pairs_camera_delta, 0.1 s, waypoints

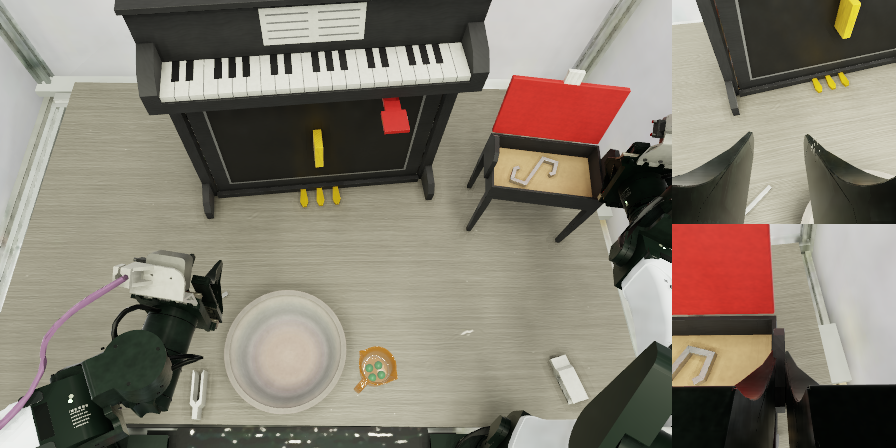R 438 -96 746, 13 -75 65, 99 13 -5, 7. L -181 54 642, 16 -83 54, 99 15 -5, 40. Camera 826, 2 -43 -90

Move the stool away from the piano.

R: position x=-1 y=+2 z=+13 rotation rx=+0.8 ry=-0.4 rz=+0.0 grip=-7 | L: rotation rx=+0.0 ry=-0.2 rz=+0.2 grip=-1
